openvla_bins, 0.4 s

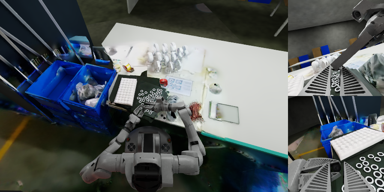R 5 81 1351, -84 -3 55, 45 -60 66, 33. L -7 92 1361, 54 -76 36, 83 56 -6, 22. Camera 1376, -3 -54 -84

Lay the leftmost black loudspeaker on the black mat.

137 121 116 128 128 128 72 128 128 128 128 128 128 41
